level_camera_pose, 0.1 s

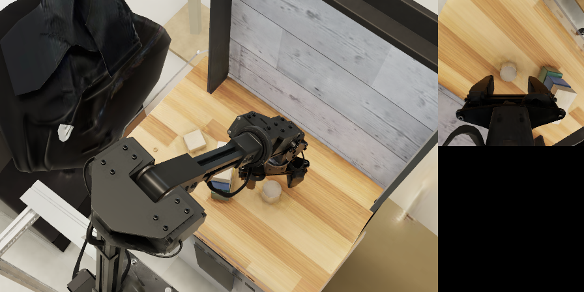R 79 815 287, 0 100 -1, -100 0 -7, 51. Camera 882, 0 92 39, 100 0 0
R520704322500600499400500493051

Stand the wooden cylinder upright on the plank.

R520706321500600499400500492052
